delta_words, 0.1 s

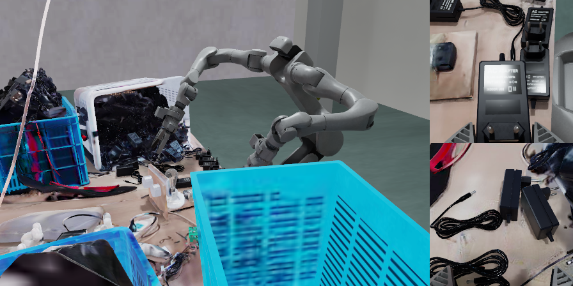R -301 718 1887, -49 83 -26, -41 5 91, 91. L 126 724 1520, -39 83 40, 87 18 47, 52. Camera 843, 0 34 94, 100 0 0

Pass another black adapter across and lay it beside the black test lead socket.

R left 16 down 12 away 9 cw 4 tipleft 2 open 2 L right 25 down 10 near 20 tipaway 2 ccw 3 tipright 6 close 41
